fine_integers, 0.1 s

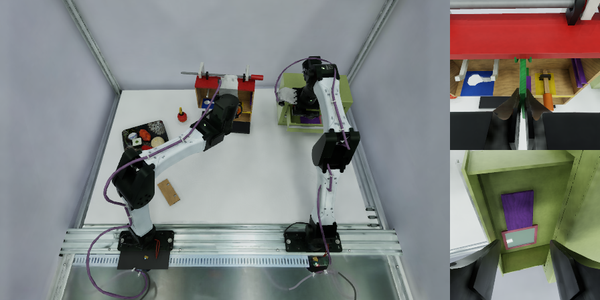R 474 -325 184, 23 -1 -97, 97 -7 23, 63. L 449 2 266, 97 -10 -21, -10 -99 0, 6. Camera -174 2 951, 51 1 -86, 1 -100 -1
47411,-32473,18383,21667,20228,2480,6296,44873,222,26553,23944,-1236,19284,551

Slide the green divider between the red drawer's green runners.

47391,-32470,18371,21672,20233,2472,6246,45962,39,26727,23524,-1331,19728,0
